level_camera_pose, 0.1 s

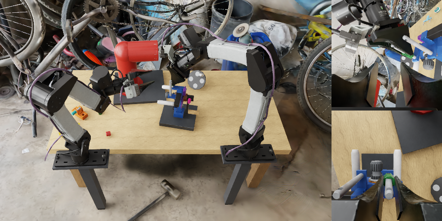R 35 799 870, -66 74 13, 20 1 98, 18. L -58 732 817, 97 -12 21, 21 84 -50, 39. Camera 1402, 0 75 66, 100 0 0
R509700467434574513520501598018 L486683454597488521521584450039

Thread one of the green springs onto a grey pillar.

R509704468433574512521503598000 L486683454597488521521584450040
